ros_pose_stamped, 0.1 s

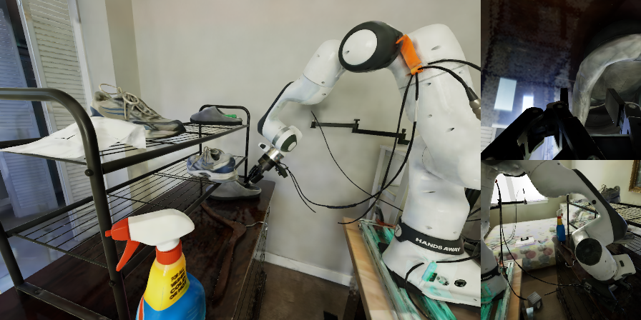R 581 -212 48, 58 28 -77, -43 90 0, 43. Camera 324 576 405, 34 -90 -28, -93 -36 4
pose: {position: {x: 0.5810, y: -0.2121, z: 0.0483}, orientation: {x: -0.209, y: 0.917, z: 0.076, w: 0.332}}
gripper: {position: 0.0431}

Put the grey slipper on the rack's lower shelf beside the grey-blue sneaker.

pose: {position: {x: 0.5808, y: -0.2120, z: 0.0482}, orientation: {x: -0.209, y: 0.916, z: 0.077, w: 0.333}}
gripper: {position: 0.0026}
